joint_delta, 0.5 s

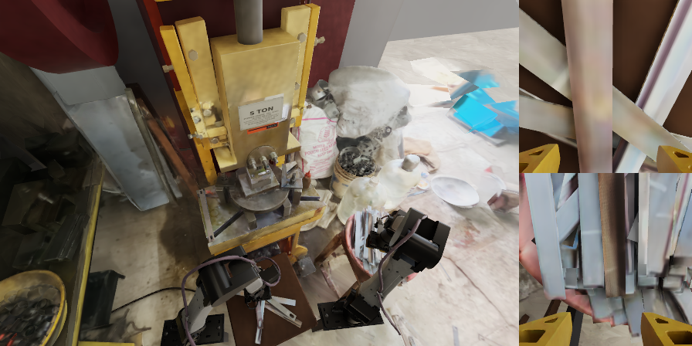R joints -44 115 57 -28 1 -18, 236 -503 652, 5 -5 -100, -43 -90 2, 38. L joints -64 121 38 -6 1 -67, 110 46 582, 0 -3 -100, 6 -100 3, 54. Camera -64 29 1603, 64 -4 -77, -9 -100 -3

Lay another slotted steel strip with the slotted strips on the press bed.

L501544515498498509499
